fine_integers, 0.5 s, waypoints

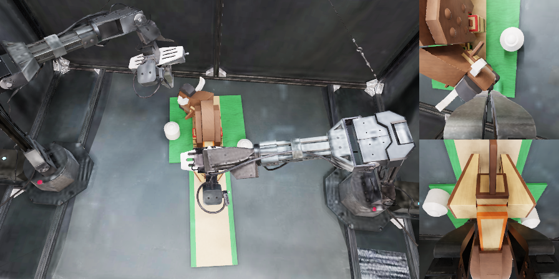R 57 0 111, 41 5 -91, -12 99 0, 31. L 240 130 192, -14 -27 -95, -13 96 -26, 0. Camera -260 -17 867, 44 2 -90, 8 -100 1
5714,-12,11076,-1670,27149,306,3131,24013,12952,19166,1683,-29550,4006,0

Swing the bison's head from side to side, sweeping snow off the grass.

5767,31,11056,-1663,27084,236,0,23910,12320,16438,1677,-29507,3948,0
